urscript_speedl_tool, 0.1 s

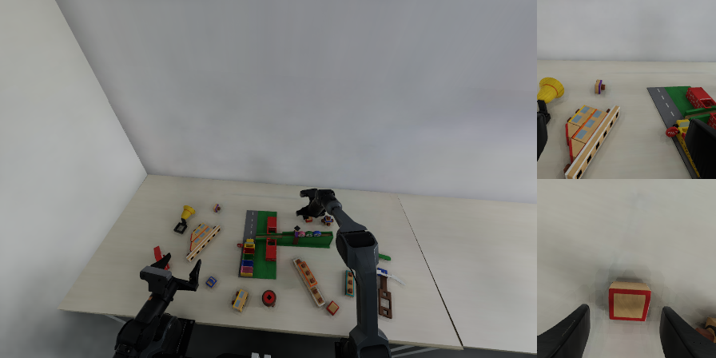R 229 857 584, -5 97 25, 98 0 22, 50. L -252 691 289, 20 20 96, 98 -1 -20, 100. Camera 906, 2 72 69, 100 -3 0

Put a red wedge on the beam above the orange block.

speedl(in_tool([0.002, 0.006, 0.046, -0.01, 0.04, 0.01]), a=5) # right
rq_move(127) # right
speedl(in_tool([0.000, 0.000, 0.000, 0.00, 0.00, 0.00]), a=5) # left
rq_move(0) # left
